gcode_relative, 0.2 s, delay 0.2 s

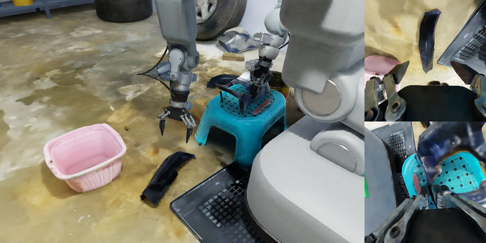R 242 -81 225, -4 37 -93, 99 -13 -10, 11. L 314 273 152, -15 28 -95, -94 -35 4, 101. Camera -265 746 778, 61 -54 -59, -66 -75 0

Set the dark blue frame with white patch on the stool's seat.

T1 G91 G1 X-1.3 Y-0.1 Z-3.0 A0.0 B0.0 C0.0 S0.0
T2 G91 G1 X0.0 Y0.0 Z0.0 A0.0 B0.0 C0.0 S101.3
